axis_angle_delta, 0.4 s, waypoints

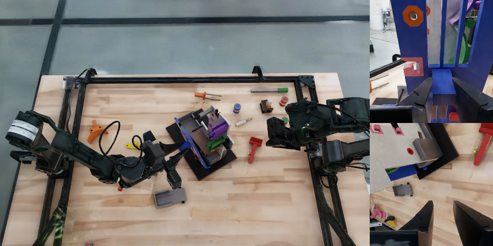R 9 -236 219, 2 58 -82, -3 -82 -58, 19. L 14 25 181, 52 -85 -8, -85 -53 6, 18. Camera -310 11 1041, 43 1 -90, 0 -100 -1

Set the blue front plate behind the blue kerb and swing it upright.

right position: 0.0 0.0 0.0; rotation: 0.80 -0.59 0.10 0.1; gripper: 2.0
left position: 0.4 -0.7 -0.5; rotation: 0.87 -0.35 -0.35 2.7; gripper: 0.0
